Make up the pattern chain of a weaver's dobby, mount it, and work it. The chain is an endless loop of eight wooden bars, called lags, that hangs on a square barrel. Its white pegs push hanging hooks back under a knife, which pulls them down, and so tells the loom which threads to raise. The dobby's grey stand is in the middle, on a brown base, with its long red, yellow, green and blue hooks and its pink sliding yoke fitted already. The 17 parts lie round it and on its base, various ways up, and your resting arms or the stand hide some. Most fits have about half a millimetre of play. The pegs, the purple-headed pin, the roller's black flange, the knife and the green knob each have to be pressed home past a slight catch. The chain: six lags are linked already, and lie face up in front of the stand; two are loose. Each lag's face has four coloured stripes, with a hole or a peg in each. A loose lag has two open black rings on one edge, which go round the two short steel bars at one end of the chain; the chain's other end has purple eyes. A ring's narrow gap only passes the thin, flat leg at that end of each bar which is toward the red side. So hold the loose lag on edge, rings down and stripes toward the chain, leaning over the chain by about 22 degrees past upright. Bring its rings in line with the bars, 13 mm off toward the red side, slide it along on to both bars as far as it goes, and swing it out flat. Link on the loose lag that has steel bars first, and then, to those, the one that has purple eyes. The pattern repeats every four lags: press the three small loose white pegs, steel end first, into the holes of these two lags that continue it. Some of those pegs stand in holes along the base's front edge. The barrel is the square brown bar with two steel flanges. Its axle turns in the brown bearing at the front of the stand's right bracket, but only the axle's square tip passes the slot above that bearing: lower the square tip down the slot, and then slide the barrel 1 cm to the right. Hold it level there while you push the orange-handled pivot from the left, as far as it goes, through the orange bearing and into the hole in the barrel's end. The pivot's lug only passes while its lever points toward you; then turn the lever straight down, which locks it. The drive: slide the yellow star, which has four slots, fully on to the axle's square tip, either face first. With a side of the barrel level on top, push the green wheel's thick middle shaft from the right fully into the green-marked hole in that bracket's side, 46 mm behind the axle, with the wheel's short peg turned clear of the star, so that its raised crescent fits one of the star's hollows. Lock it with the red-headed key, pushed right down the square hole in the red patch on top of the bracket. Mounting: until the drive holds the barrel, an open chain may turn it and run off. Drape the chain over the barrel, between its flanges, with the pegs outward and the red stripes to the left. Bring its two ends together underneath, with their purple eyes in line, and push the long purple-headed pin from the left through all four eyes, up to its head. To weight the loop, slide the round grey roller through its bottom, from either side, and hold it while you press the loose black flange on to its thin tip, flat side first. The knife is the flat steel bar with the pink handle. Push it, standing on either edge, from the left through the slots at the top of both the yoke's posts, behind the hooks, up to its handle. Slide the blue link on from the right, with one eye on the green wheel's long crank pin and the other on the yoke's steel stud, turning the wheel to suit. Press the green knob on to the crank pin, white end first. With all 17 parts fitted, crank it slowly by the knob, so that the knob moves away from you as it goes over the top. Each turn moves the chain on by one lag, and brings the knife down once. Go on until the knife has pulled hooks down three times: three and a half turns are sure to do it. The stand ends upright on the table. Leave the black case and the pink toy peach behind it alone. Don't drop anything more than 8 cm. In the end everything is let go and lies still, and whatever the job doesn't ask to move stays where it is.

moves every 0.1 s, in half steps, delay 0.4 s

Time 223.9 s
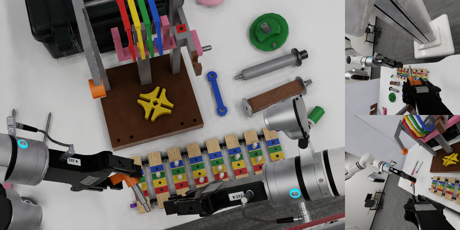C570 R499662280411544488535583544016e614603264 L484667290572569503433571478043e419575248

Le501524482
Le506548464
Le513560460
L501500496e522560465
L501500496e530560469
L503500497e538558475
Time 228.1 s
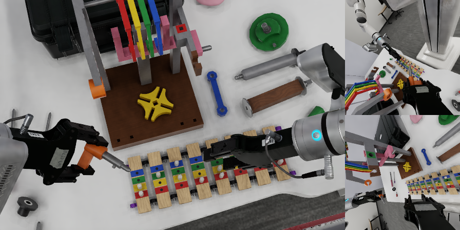C570 R518672299428569498569572490043e621590281 L472658297565575513457551426043e437601238

R517508521493512490500 L483490508491484502490
R509506513497506495500e498500501 L488494505495490503490
R509506513497508495500e498502499 L488494505495492503490
R514508516491512493500 L488492507491488502490
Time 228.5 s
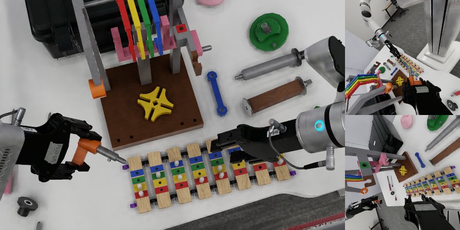C570 R521674303431573500571567480043e621589282 L471657298564576514463546419043e436601239

R517508519492512492500 L485490508489484501490
R516508523492514492500 L483490508489484501490
R511506513497508495500 L488494505495492503490
R510504515497508495500 L488494507495492503490
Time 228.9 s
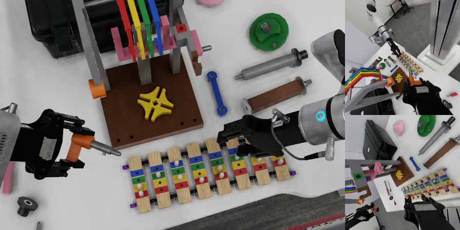C570 R524675306435576502573563472043e620588284 L468656299562577515470541414043e436600239

R514506518494512492500 L488492507491486502490
R516508523493514490500 L485490508489484501490
R516508523493514490500 L484490506491486502490
R510506515497508495500 L488494505495490503490
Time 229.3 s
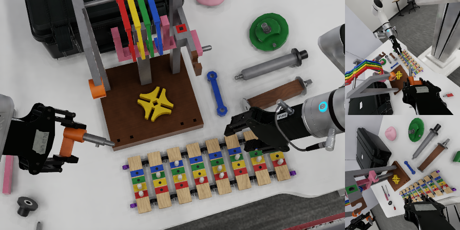C570 R527677309439579503573557463043e620587285 L466654300560579516477535409043e435599240

R510506515497508495500 L488494505493490502490
R514508518495512495500 L488492507491488502490
R516508523494514492500 L485490508491486502490
R514508523494516492500 L483490508489484501490
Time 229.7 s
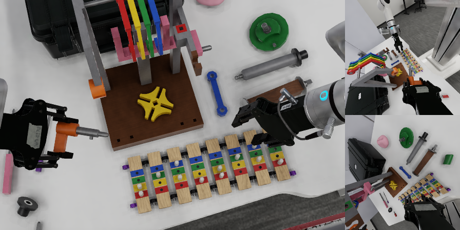C570 R531679313445583505572550452043e619586287 L464653301558580516487529405043e434598241

R506504514497508495500 L488492505493490502490
R507504512497508495500 L488492505495490503490
R512506518496514493500 L486492506491488502490
R516508523496516493500e492510500 L483490508491486502490
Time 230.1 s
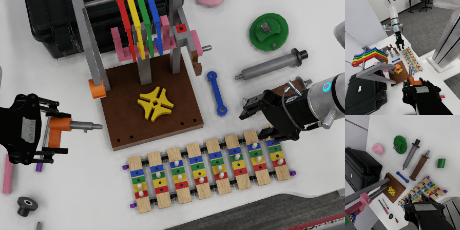C570 R534681317449586506569545443043e618586288 L462651303556581516495522403043e434597243

R514508523496516493500e490510497 L485490508489484501490
R509508511497510495500 L490494506493490502490e487488501
R508508508497508495500 L490494507495490503490e485488500
R512506518497514495500 L486492506493488502490
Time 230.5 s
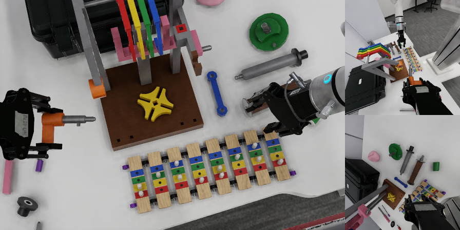C570 R537682321454589508566540436043e617586289 L460650304554583516504517401043e433596244

R514508523498516493500 L483490508491486502490
R513508520498514493500 L486490506491486502490
R506504514497510495500 L488494505493490502490
R505504512497508497500 L491496504496492501490
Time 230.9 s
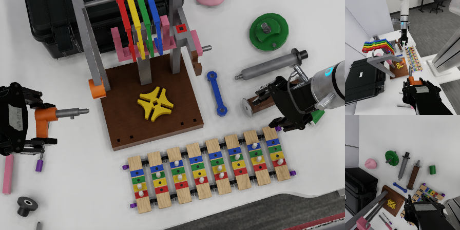C570 R540684324459591510561535429043e615587289 L458648305551584516512511401043e432594245

R506504514497510497500 L493496504496492501490
R507504512497510495500 L491494504496494501490
R505504512499508496500 L493494504496494501490
R503504511499508498500 L493496504496494501490
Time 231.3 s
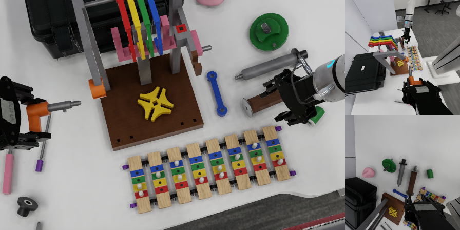C570 R544685327464593511555531422043e614587290 L456647306550586515520505402043e431592247

R505504512499508498500 L493496502498496501490
R504502509499506498500 L493496502498494501490
R502502509499506498500 L493496502498494501490
R498500506 L495498503e488490497
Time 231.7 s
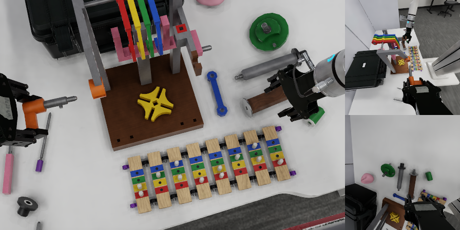C570 R546686329468594512550528418043e612587291 L455646306549586515525502403043e431591248

R498500506501502498500 L496498501e487490496
R500502506501504498500 L496500501
R500502506
R501502504499502498500
